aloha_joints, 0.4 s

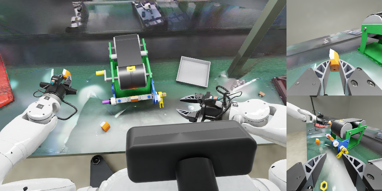R joints -56 -13 12 -109 51 -12 18, 359 -127 170, 42 81 -41, 89 -46 0, 46. L joints 77 -32 -48 -81 -50 -7 9, 556 365 137, 94 -10 -34, -18 -96 -20, 23. Camera 11 48 872, 50 -3 -87, -5 -100 0
[1.343, -0.563, -0.835, -1.415, -0.873, -0.120, 0.152, 0.26, -0.981, -0.222, 0.215, -1.901, 0.898, -0.209, 0.323, 0.51]

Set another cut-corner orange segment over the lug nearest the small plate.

[1.317, -0.316, -0.624, -1.738, -0.497, -0.309, -0.066, 0.00, -0.981, -0.222, 0.215, -1.901, 0.898, -0.209, 0.323, 0.52]
